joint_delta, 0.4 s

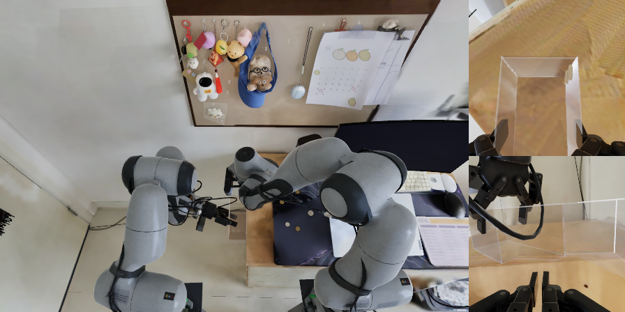R joints 1 20 32 -134 -25 146 -31, 420 -22 38, 1 -5 -100, 99 -10 1, 10. L joints -11 52 5 -123 -79 101 -54, 351 40 -73, -30 -91 -29, 69 1 -72, 81. Camera -116 24 1159, 56 1 -83, -2 -100 -3

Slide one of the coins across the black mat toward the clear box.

R461425485431508470440501 L500500500500500500500460
